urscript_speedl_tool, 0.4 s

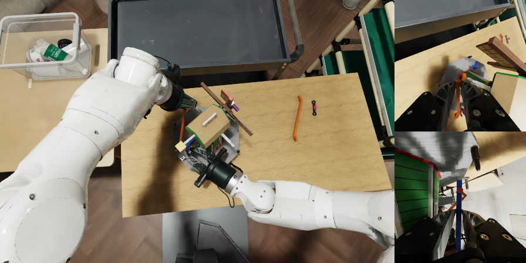R -25 718 113, -78 22 58, -62 -21 -76, 10. L -39 668 245, 38 92 8, 87 -33 -37, 7. Camera 861, 0 97 24, 100 0 0

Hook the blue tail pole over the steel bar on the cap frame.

speedl(in_tool([0.002, -0.001, 0.000, 0.00, 0.00, -0.03]), a=5) # right
rq_move(255) # right
speedl(in_tool([0.000, 0.000, 0.000, 0.00, 0.00, 0.00]), a=5) # left
rq_move(255) # left
